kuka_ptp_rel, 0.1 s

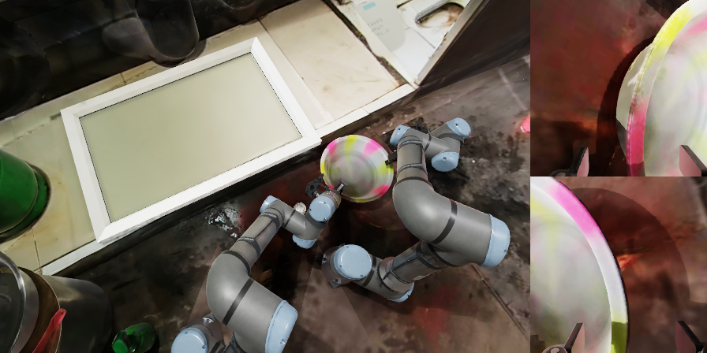R joints -141 -105 -108 -69 108 -33, 265 -717 105, 12 34 -93, -32 -88 -36, 80. L joints -149 -123 -99 -13 85 -83, 258 -422 104, 22 -53 -82, 31 -76 57, 78. Camera 73 1 1263, 31 -15 -94, -44 -90 0

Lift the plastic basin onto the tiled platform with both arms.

R: PTP_REL {A1 0.07, A2 -0.11, A3 -0.20, A4 0.33, A5 0.03, A6 0.07}
R: GRIP(48.1)
L: PTP_REL {A1 0.01, A2 -0.27, A3 0.14, A4 0.16, A5 -0.02, A6 0.01}
L: GRIP(47.7)
